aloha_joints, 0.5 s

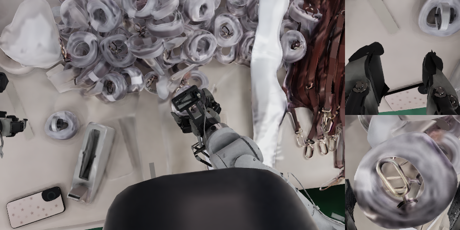R joints -90 -65 56 -124 -81 16 53, 385 -70 92, 73 31 -61, 43 -90 5, 101. L joints 114 36 -91 -114 -32 11 -32, 378 375 164, 24 -4 -97, -18 -98 -1, 38. Camera 184 2 1007, 19 -3 -98, -14 -99 0
[1.997, 0.630, -1.596, -1.987, -0.550, 0.186, -0.550, 0.32, -1.565, -1.128, 0.982, -2.167, -1.419, 0.283, 0.918, 0.84]

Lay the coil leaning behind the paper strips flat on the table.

[1.997, 0.630, -1.596, -1.987, -0.550, 0.186, -0.550, 0.32, -1.348, -1.127, 0.909, -2.109, -1.250, 0.008, 1.168, 0.50]
